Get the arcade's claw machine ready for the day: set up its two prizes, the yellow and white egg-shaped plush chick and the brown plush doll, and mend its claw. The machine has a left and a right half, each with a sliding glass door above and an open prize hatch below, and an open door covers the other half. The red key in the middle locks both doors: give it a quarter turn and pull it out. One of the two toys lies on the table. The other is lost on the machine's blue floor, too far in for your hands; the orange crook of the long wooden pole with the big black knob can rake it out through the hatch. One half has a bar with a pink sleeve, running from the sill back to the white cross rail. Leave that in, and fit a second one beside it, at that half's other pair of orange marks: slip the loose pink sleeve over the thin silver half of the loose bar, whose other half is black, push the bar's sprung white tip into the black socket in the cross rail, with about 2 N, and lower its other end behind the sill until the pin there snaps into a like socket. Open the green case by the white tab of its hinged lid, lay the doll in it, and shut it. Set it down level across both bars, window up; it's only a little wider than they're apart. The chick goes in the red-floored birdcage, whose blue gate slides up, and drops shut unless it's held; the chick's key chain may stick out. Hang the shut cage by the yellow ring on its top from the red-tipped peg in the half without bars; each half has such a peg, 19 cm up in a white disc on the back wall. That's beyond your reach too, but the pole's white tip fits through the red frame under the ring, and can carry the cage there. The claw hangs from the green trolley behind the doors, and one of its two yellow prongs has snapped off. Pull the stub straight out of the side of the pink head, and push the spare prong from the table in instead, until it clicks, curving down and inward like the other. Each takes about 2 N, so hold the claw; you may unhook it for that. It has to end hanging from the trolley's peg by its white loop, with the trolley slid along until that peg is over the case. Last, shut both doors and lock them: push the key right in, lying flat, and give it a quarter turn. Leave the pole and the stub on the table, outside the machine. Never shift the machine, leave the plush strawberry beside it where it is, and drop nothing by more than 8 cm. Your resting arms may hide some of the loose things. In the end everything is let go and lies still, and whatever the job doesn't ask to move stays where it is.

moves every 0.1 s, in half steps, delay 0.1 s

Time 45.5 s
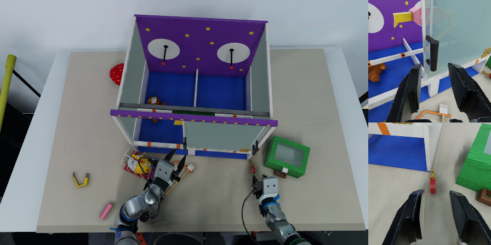C566 R564747308488551585599497516034e579693232 L492713317549515586587503450034e445734263

R501496498 Le490494503
Le490494503
R503502500
R503502500
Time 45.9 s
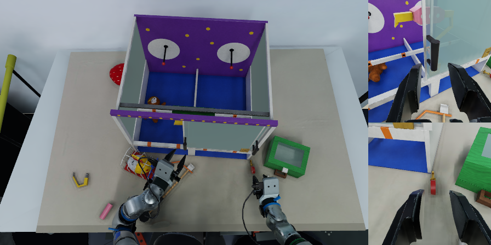C566 R564746308488550585599498516034e579691233 L492713317549516586587504450034e444734263

R503502500
hold
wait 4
Re501522478
Re499544460
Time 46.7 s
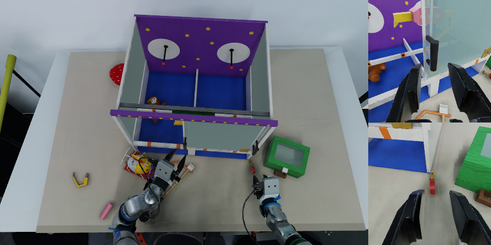C566 R564746307488551585599499515034e579693232 L492713317549515586587504450034e444734263

Re495560449
R500490507504498495500e490564456
Re483574456
R508498496e475578460
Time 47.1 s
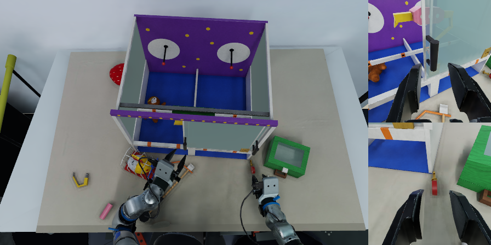C566 R563746308487550586599500515034e578702226 L492713317549515586587504450034e444734263

R511500495e468584465
R511500495e463588473
R511502495e457590484
R510506493e450588494
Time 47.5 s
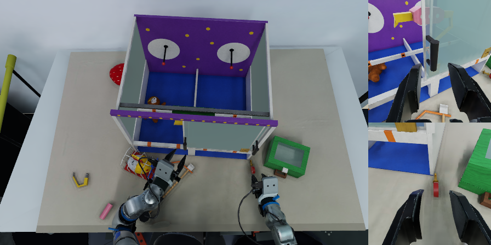C566 R562745308486549586599499516034e574714221 L492713317549515586587504450034e444734263

R509506494e446586503
R506508495e441584514
R506506495e438580524
R505510494496504502500
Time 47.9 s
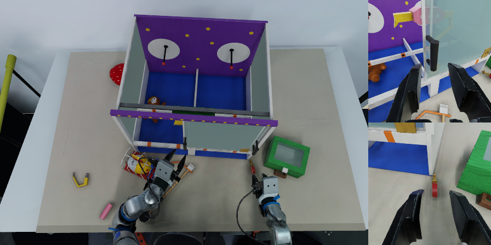C566 R563745308487549586599498516034e567725222 L492713317549515586587504450034e444734263

R504508495495504504500
R498506499
R494502501500502507500
hold
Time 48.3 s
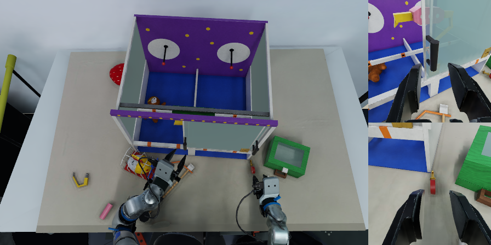C566 R564746308488551585599499515034e563730223 L492713317549515586587504450034e444734263

hold
hold
hold
hold
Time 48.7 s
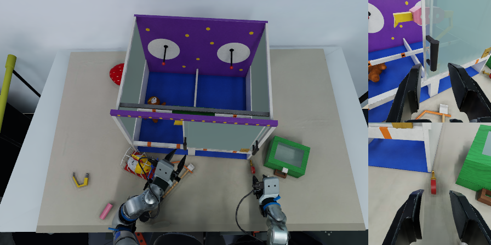C566 R564746307487551585599500515034e562731224 L492713317549515586587504450034e444734263

hold
hold
R513500499500508500527 L478506482499506502536
R528502498500518500527 L455514463496512505536
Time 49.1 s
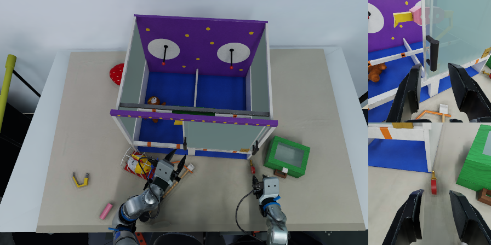C566 R563746308488551585599500514040e562732224 L492713316549516586586504450041e442734262

R540504496500524500515 L440514450498516503522
R541506495500526500500 L442506446498518499505
R542506496498526499500 L441504448500518500500
R542508496498526499500 L440502450500518500500
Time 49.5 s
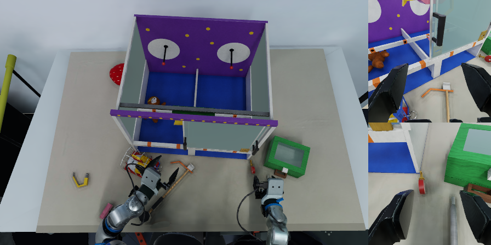C566 R569747307499550586600500502061e560733224 L481718308555522580582503443070e431732250

R543508494497528500500 L439502451502516501500e448466394
R545510493497528500500 L436502452503516502500e461464393
R543508494497526500500 L437502454505516504500
R542508493497526500500 L439510454504516505500
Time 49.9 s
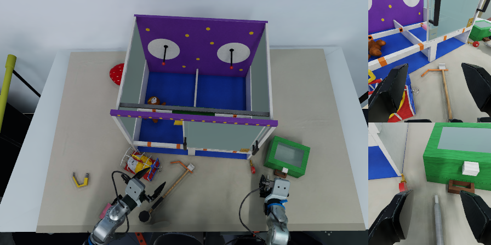C566 R577747307512551585599500486061e558735226 L471721299564525573575501434070e423727231

R542508493497526500500 L443520449503516507500
R542508493497526500500 L445528446501516506500
R528508495496518499500 L452536443500516507500
R512506497498508499500 L458542442499518509500e513480441
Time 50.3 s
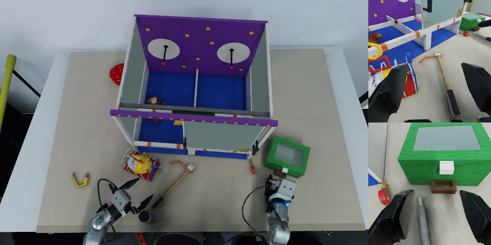C566 R584748306525551582596500471061e557736228 L462725289571525565567502426070e424724217

R504506498 L464548440496518509500e513480451
R501504498 L471552437495520506500
R498504499 L477554436495520506500
R498504499 L480554439494518508500
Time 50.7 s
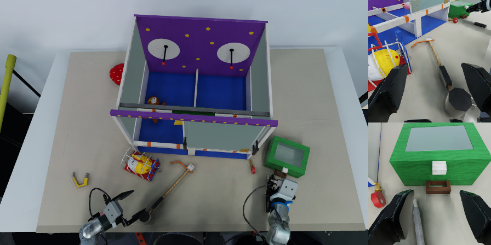C566 R586748305527551581595499469061e556737228 L456733279577529557558503419070e427722209

R497504500 L485540455495512506500
L488534462495510504500
L488532465493508503500
L488532465493508503500
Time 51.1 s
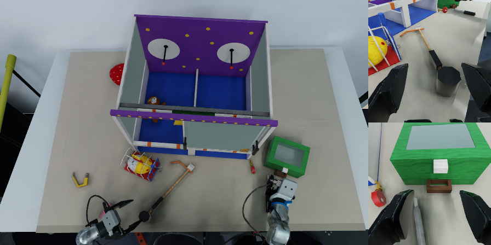C566 R585749305527552581595499469061e556737228 L454740273581531550551504414070e429723206

L489528467493506503500
L491524471495506504500
L493520475495504504500
L494516478493504503500e493480490
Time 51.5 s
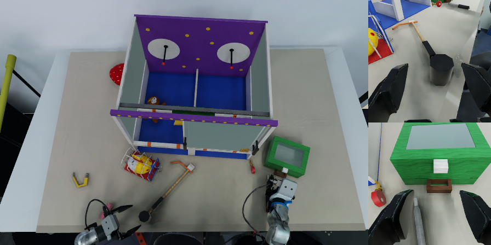C566 R585749305527552581595499469061e556737228 L453744269583533546547503412070e430723205

L494516478494502501500e490478490
L494514478494502501500
L494512481
L493508485
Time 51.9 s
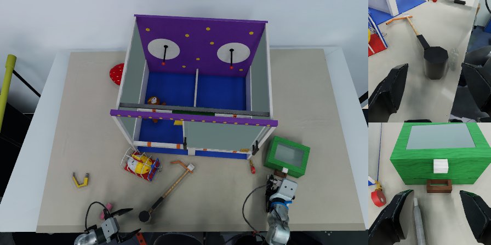C566 R585749305527552581595499469061e556737228 L452746266584534543545503411070e429721204

L494506488
L495504489
L497502490
L497502490
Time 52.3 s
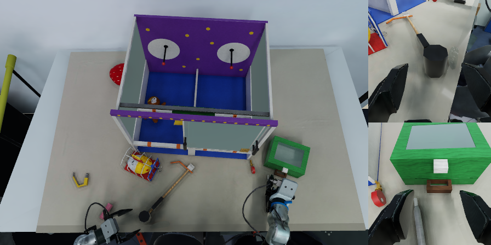C566 R585749305527552581595499469061e556737228 L452747266583534543545503411070e429721204

L499500494
hold
hold
hold
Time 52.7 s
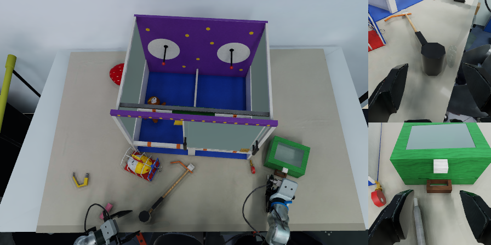C566 R585749305527552581595499469061e557737228 L452747265583535543545501411070e429721204

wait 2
R509516509494502501494 L514514508498504499500
R516532519489502502494 L530528517
R520538527489502502500 L539536518497506500500
R517538527490502503500 L538536515496504502500
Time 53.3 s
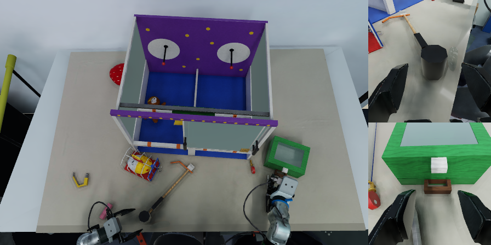C566 R587752307527555579595498468056e557736230 L455749267584535541543501410070e430723205

R512532528 L538530512
R511528530 L539526514
R508516520500500500460 L527516507498502499460
R503506510503500500460 L515508503498502499460
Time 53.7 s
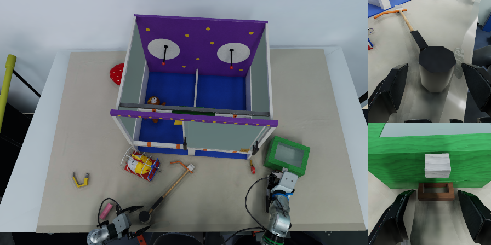C566 R590758311527558577595499467049e559736234 L461753269584535540543500410063e431726207

R499498504503500500460 L506504499500502500460
R499498502500500500460 L504502501500502500464
R499498502500500500460 L504502501500502500464
L504502501500502500464
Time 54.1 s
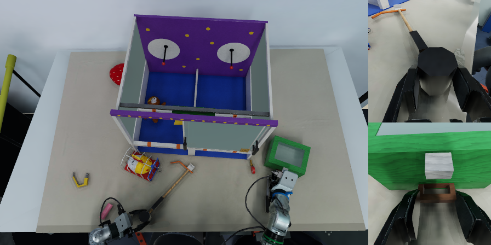C566 R590758312527558577595498467044e559736235 L461754269585535540543500410038e431727208

R498498503
hold
hold
hold
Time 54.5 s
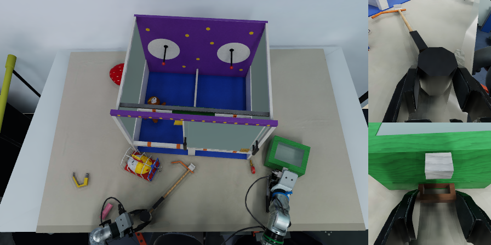C566 R590758312527558577595498468044e559736235 L462754270585535539542500409038e431727208

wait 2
R500464497 L499468492
R499430494 L499434484
R487414471503492500490 L492412460506492495490
R473416449504486501490 L488406445517486490490
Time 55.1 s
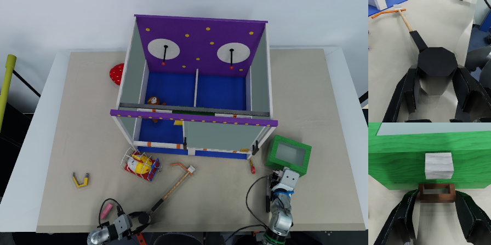C566 R589752311527559576595498468044e560735235 L461749266584537539543498410038e431723204

R460452429502482501490 L477428436521482488490
R458472428503480500490 L473442439524482490490
R458488428504480501490e494482402 L468458438524482490490
R470486456507484500490e498480427 L474472457516486494490e527462470
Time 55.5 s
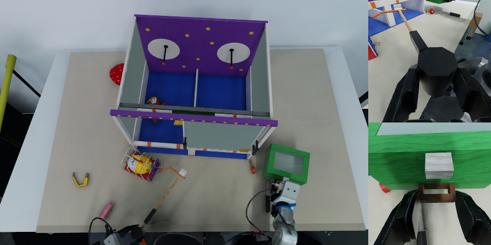C566 R583746298520560578597498477044e560734227 L458738255582527551553502415038e438714192

R466484461509484501490 L458480472512486497490e501464486
R460484456509482501490 L442486478508482496490
R454490437504480501490 L424488480508474496490
R469486461506484499490 L442490485506482499490
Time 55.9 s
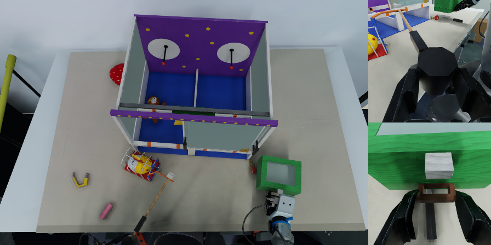C566 R576746289510559580599500487044e557730213 L451735249578522559560506420038e440709189

R465488467507482497490e477462439 L436494496502482501490e473478507
R452496463505478496490e468456435 L426498504500482503490e460478515
R437504454503474500490 L411502507499478502490
R454496475506480499490 L435500505500482500490
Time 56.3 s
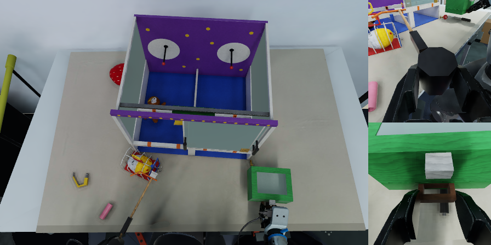C566 R568746281501559581600500499044e552724201 L440735248572522565566506425038e436707191

R448498483506478499490 L453500511495486504490
R437506482504476498490 L462500515489490509490
R421512476501472498490e473456466 L460500521483488510490e468460514
R445506488501480498490e492462477 L471500513487490508490e475462511
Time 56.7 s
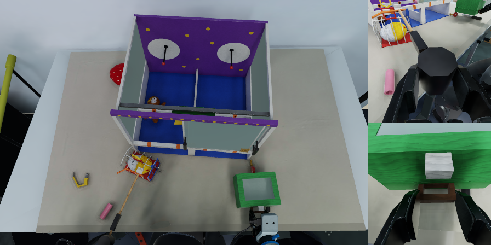C566 R558747277490557581599500512044e545719195 L432736250568526569570504429038e432706193

R440506491503476500490 L483498507495494504490
R433510491504476501490 L489496502502494501490
R434514485502476501490 L491496499
R453522491502484501490 L493496500
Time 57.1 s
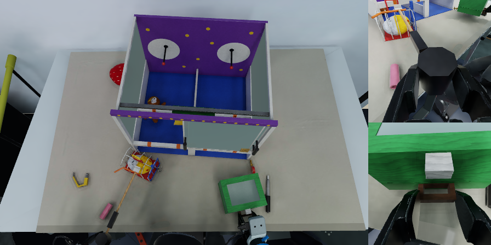C566 R547749275480557580597499525044e544714192 L430736252566530568571502430038e429702195

R473532493502490501490e504494498 L493496500
R487546493e504500501 L493496500
R495546494 L494498498e492486504
R498530496 L496498499e492488504
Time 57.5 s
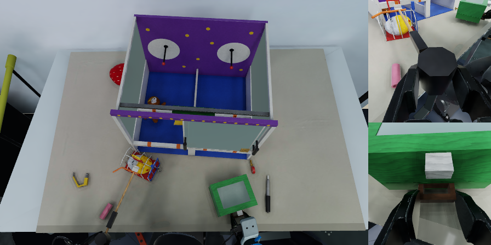C566 R542755274474556579595499532044e543714192 L430736252565530569572503431038e429702195

R497516493
R497504493499502502522
R499502494499502502522
R499502494499502502518
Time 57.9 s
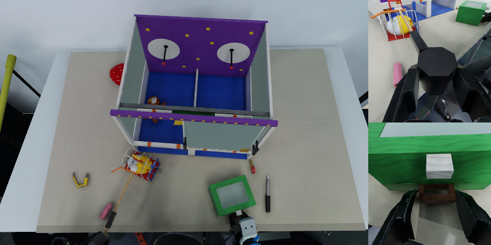C566 R542757274474556579595499532054e543715192 L429736251565530570573503431038e428701195

R500504493
R500504493
R499504494
R500502497
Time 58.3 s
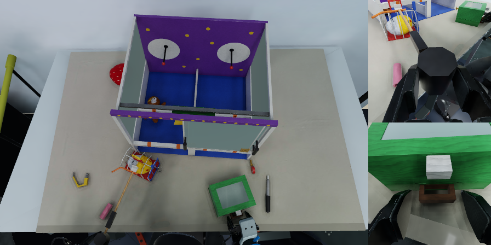C566 R542757274474556579595499531064e543715192 L429736252565530570573503431038e428701195

hold
hold
R505484486503500500500
R508472476507500500500
R508460476510500503500
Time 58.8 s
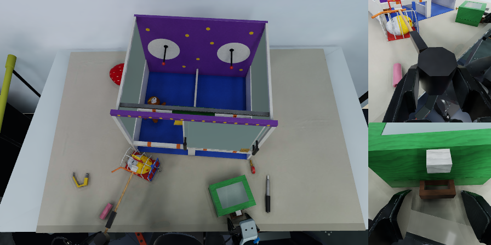C566 R543757272475557579595499530064e542713191 L429736252565530570572503431038e428700195

R505462486512498504500
R505468489523498506500
R503474492530500507500
R504484491523500506500e487498498 Le494490505
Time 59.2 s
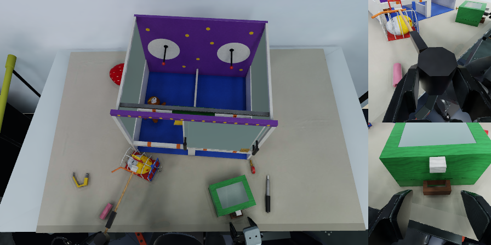C566 R544751269474549583595499531064e538709189 L429736252565530570572503431038e428700195

R501486491523498506500e493502500 Le493490507
R500486490527498510500
R503488492524502508500
R503486492526500509500
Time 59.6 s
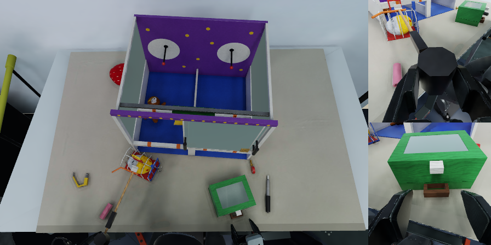C566 R544749267472535589595498530064e535710189 L429736251565531570572503431038e427699196

R503484492529500508500
R505488494524502508500
R504494495512500504500
hold
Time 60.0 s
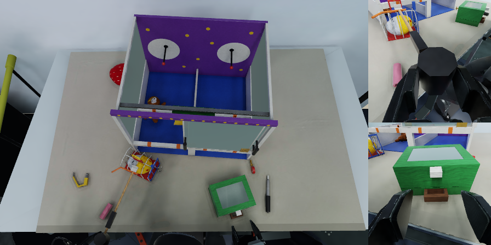C566 R544746266471521593595498530064e533713190 L429736251565530570572503431038e427699196

hold
hold
hold
L501502506
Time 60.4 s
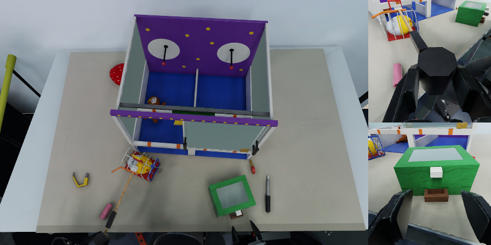C566 R544746266471520593595498530064e534713190 L429736252565530570572503431038e427699196

L501502513502498501490
L500502510
L504502505
L507502510
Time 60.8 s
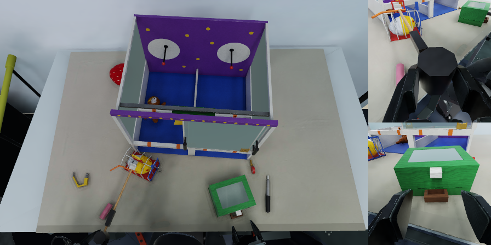C566 R544746266471520593595498530064e534713190 L429736253563530571574504432038e427699196

L510502517
L509502514
L511500513
L511500513
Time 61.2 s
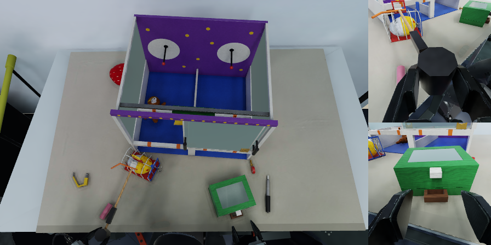C566 R544746266471520594595498530064e534713190 L429736255563530571574504433038e426699197

L509500514
L509502514
L509500514
L511500515
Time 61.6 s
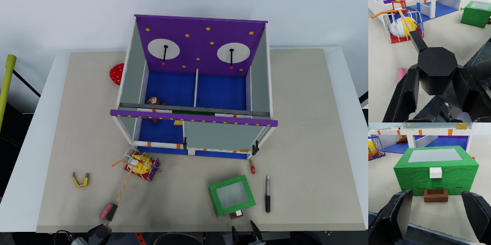C566 R544746266471520594595498530064e534713190 L430736257563530571574504433038e426699198

L509500509
L506500505
L506500502
L506500502
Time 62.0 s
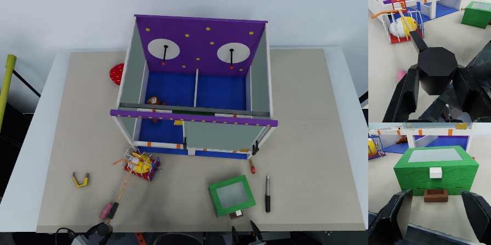C566 R544746266471520594595498530064e534713190 L431736259563530571574504433038e425699198

L504500501
hold
hold
hold
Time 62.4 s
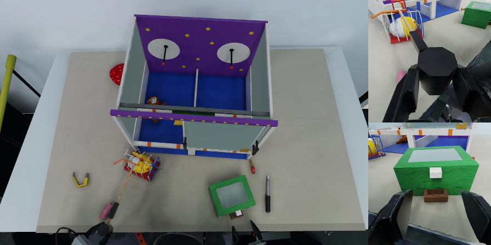C566 R544746266471520594595498530064e534713190 L431736259564530571574504432038e425699198

hold
hold
hold
L502492504
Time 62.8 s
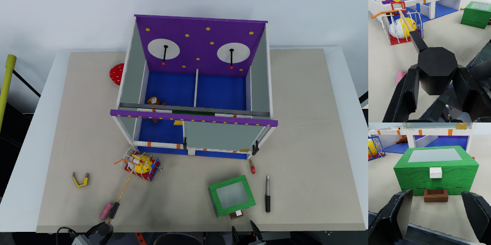C566 R544746266471520594595498530064e534713190 L431736259564530571573504432038e425699198

L504484508501502498490
L502476501504502498490
L496470495508500496490
L517476487510500497490
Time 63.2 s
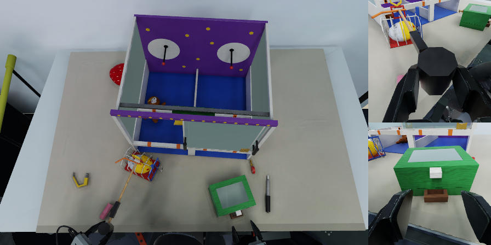C566 R544746266471520594595498530064e534713190 L432734259565529570572504431038e425698198

L537482487510500497490
L554488487508502499490
L559494483506504499490
L560492484507504497490
